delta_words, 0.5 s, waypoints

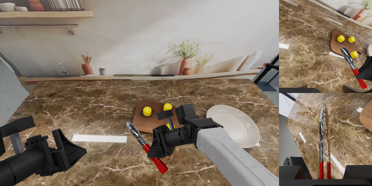R 48 517 160, -79 61 7, 53 64 55, 19. L -198 410 127, 37 60 71, 87 -49 -3, 74. Camera 625, 0 73 69, 100 0 0

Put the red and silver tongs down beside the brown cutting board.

R right 30 down 23 near 12 tipaway 17 ccw 13 tipright 17 close 19 L left 54 down 12 away 9 tipnear 2 ccw 2 tipleft 26 open 1
